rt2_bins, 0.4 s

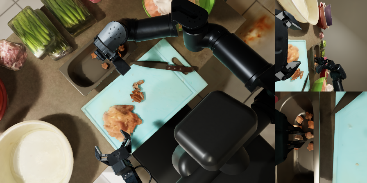R 558 -6 23, 28 1 -96, -2 100 1, 24. L 260 222 139, 96 -16 -24, -17 -99 -1, 107. Camera 206 108 1012, 11 -11 -99, -68 -73 0

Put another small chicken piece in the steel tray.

0 123 123 143 128 132 126 197 128 128 128 128 128 128 0
